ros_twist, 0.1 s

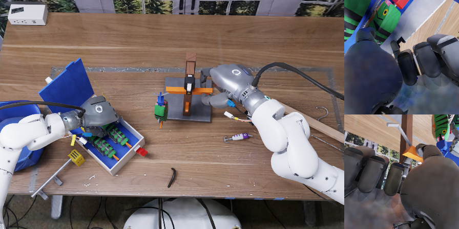R 510 -37 308, 14 32 -94, -99 6 -13, 10, tips -67 -152 222, -66 -169 224, -35 -148 128, -15 -150 123, 1 -156 118. L 511 251 60, 19 4 -98, 73 -67 11, 39, tips -60 146 221, -59 195 222, -27 155 120, -5 155 118, 13 161 109. Camera 53 51 1195, 40 -1 -92, -1 -100 0

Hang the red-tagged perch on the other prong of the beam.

right_twist: {linear: {x: 0.000, y: 0.000, z: 0.000}, angular: {x: 0.00, y: 0.00, z: 0.00}}
right_gripper: {position: 0.000}
right_thumb: {thumb_x: 0.000, thumb_y: 0.000, thumb_z: 0.000}
right_index: {index_x: 0.000, index_y: 0.000, index_z: 0.000}
right_middle: {middle_x: 0.000, middle_y: 0.000, middle_z: 0.000}
right_ring: {ring_x: 0.000, ring_y: 0.000, ring_z: 0.000}
right_little: {little_x: 0.000, little_y: 0.000, little_z: 0.000}
left_twist: {linear: {x: 0.001, y: -0.004, z: -0.033}, angular: {x: 0.00, y: 0.00, z: 0.00}}
left_gripper: {position: 0.038}
left_thumb: {thumb_x: 0.000, thumb_y: 0.000, thumb_z: 0.000}
left_index: {index_x: 0.000, index_y: 0.000, index_z: 0.000}
left_middle: {middle_x: 0.000, middle_y: 0.000, middle_z: 0.000}
left_ring: {ring_x: 0.000, ring_y: 0.000, ring_z: 0.000}
left_little: {little_x: 0.000, little_y: 0.000, little_z: 0.000}
